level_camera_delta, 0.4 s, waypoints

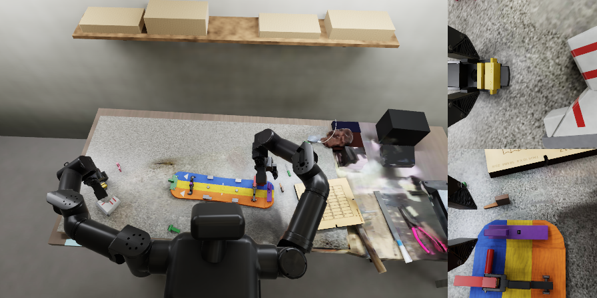R 239 1265 618, 34 94 -4, -94 34 10, 39. L -665 1327 625, -19 94 28, -83 0 -56, 44. Camera 1344, 0 85 53, 100 0 0

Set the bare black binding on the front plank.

R500500500500500500501 L500484499500500500456
